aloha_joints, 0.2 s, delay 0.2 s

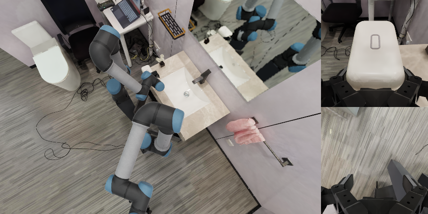R joints -320 -108 117 -99 -90 16, -187 -580 805, 0 -1 -100, -40 92 -1, 85. L joints -232 -88 139 -100 -59 -150, 328 255 602, 5 76 -64, 100 -6 1, 80. Camera 62 -388 1848, 15 25 -96, 86 -51 0
[-4.045, -1.530, 2.421, -1.738, -1.030, -2.622, 0.95, -5.587, -1.890, 2.045, -1.730, -1.571, 0.284, 1.00]

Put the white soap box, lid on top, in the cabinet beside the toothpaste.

[-4.078, -1.541, 2.430, -1.721, -1.053, -2.647, 0.82, -5.587, -1.890, 2.045, -1.730, -1.571, 0.284, 1.00]
